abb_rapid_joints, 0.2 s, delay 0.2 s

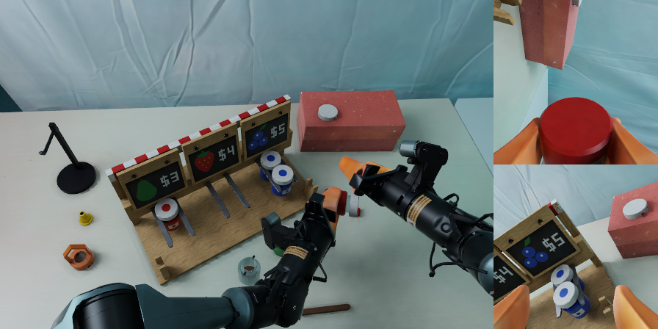R joints -19 81 -31 -71 -44 81, 362 -261 221, 84 42 -33, 20 -82 -53, 63. L joints -71 133 -85 -50 -49 -71, 328 -221 157, 82 -56 -10, 21 13 97, 46. Camera -13 -46 746, 59 -3 -80, -5 -100 0
T_ROB_R: MoveAbsJ [-18.6,81.0,-30.8,-70.7,-44.5,81.1], vmax, fine, tool0;
T_ROB_R: g_MoveTo 63.4;
T_ROB_L: MoveAbsJ [-71.4,133.1,-84.9,-50.0,-48.7,-71.0], vmax, fine, tool0;
T_ROB_L: g_MoveTo 45.9;

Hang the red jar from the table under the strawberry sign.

T_ROB_R: MoveAbsJ [-23.7,71.5,-23.8,-76.7,-50.1,92.7], vmax, fine, tool0;
T_ROB_R: g_MoveTo 64.3;
T_ROB_L: MoveAbsJ [-71.2,131.6,-85.7,-53.0,-50.1,-79.7], vmax, fine, tool0;
T_ROB_L: g_MoveTo 0.7;
